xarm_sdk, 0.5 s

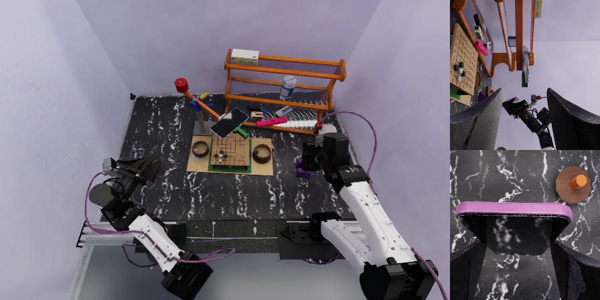R 256 -306 143, 75 -9 -65, -4 -99 10, 71. L 207 284 239, 93 -37 2, -2 0 100, 48. Camera -117 18 845, 51 3 -86, 0 -100 -4
right.set_servo_cartesian([256.1, -306.2, 142.8, 171.6, -48.9, 4.0])
right.set_gripper_position(664)
left.set_servo_cartesian([207.1, 284.3, 239.0, 89.0, -0.5, 68.3])
left.set_gripper_position(443)

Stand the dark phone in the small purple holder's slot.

right.set_servo_cartesian([281.1, -308.4, 142.9, 180.7, -57.3, -9.6])
right.set_gripper_position(282)
left.set_servo_cartesian([207.1, 284.3, 239.0, 89.0, -0.4, 68.3])
left.set_gripper_position(442)
